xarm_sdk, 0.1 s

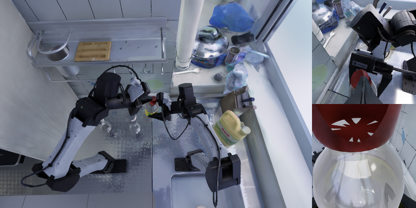R 208 -17 100, 2 97 -22, 100 -2 0, 57. L 200 -15 221, 31 -82 -48, -94 -34 -4, 0. Camera -129 -48 797, 47 1 -88, -2 -100 -2
right.set_servo_cartesian([208.4, -16.6, 100.3, -179.4, -77.2, 88.2])
right.set_gripper_position(494)
left.set_servo_cartesian([200.3, -15.2, 220.8, -175.7, -61.4, -74.0])
left.set_gripper_position(0)

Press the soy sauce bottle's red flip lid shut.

right.set_servo_cartesian([205.9, -16.3, 101.5, -176.6, -77.6, 85.8])
right.set_gripper_position(144)
left.set_servo_cartesian([200.2, -12.3, 196.8, -180.5, -58.8, -69.4])
